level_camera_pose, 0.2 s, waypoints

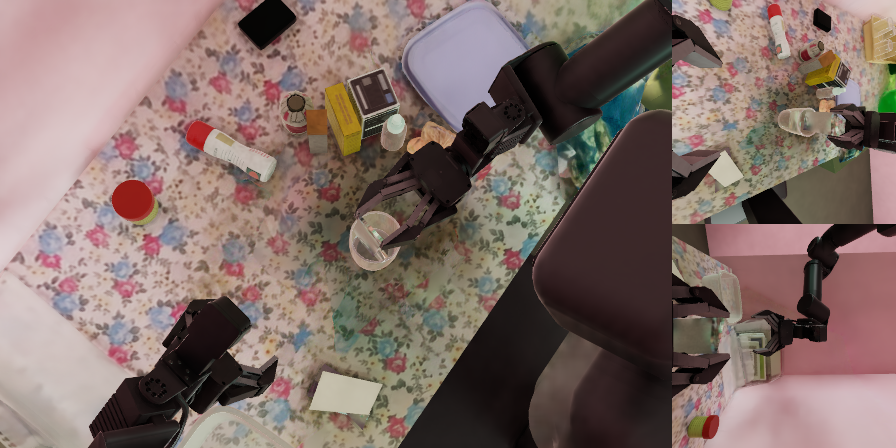R 50 1010 200, -78 -9 -62, -62 1 78, 43. L -111 1019 66, 43 79 44, 72 0 -70, 89. Camera 1199, 0 98 20, 100 0 0
R513753300422491438438501578043 L472755267543579544572500430089

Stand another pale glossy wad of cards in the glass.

R513754300422491438438501578032 L472755267543579544572500430090
